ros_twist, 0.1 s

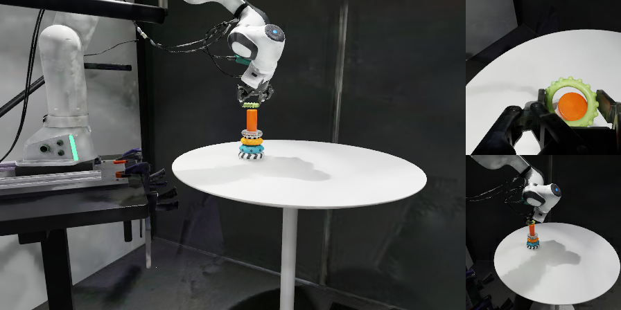R 634 117 218, 5 72 -70, 100 -7 0, 65. Camera 119 -1203 345, 31 92 -23, 95 -32 0

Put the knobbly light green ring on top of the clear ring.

twist: {linear: {x: 0.003, y: -0.005, z: -0.001}, angular: {x: 0.00, y: 0.00, z: 0.00}}
gripper: {position: 0.025}
